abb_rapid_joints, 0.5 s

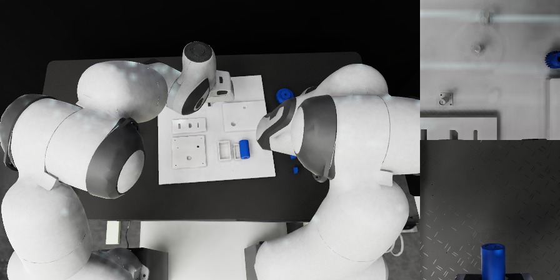R joints -4 18 -4 -155 9 172 25, 390 -315 47, 0 0 -100, 6 -100 0, 13. L joints -22 25 -6 -124 6 149 10, 498 -21 109, 1 0 -100, 3 -100 0, 36. Camera 15 -39 1057, 35 0 -94, -4 -100 -1
T_ROB_R: MoveAbsJ [-3.6,17.7,-3.9,-154.6,9.5,172.3,24.7], vmax, fine, tool0;
T_ROB_R: g_MoveTo 13.0;
T_ROB_L: MoveAbsJ [-22.1,24.7,-6.4,-123.7,6.0,148.7,10.4], vmax, fine, tool0;
T_ROB_L: g_MoveTo 36.2;

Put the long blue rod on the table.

T_ROB_R: MoveAbsJ [-4.4,19.6,-3.3,-153.7,9.4,173.2,24.6], vmax, fine, tool0;
T_ROB_R: g_MoveTo 0.0;
T_ROB_L: MoveAbsJ [-26.4,39.9,-6.5,-102.8,6.4,142.4,7.0], vmax, fine, tool0;
T_ROB_L: g_MoveTo 38.8;
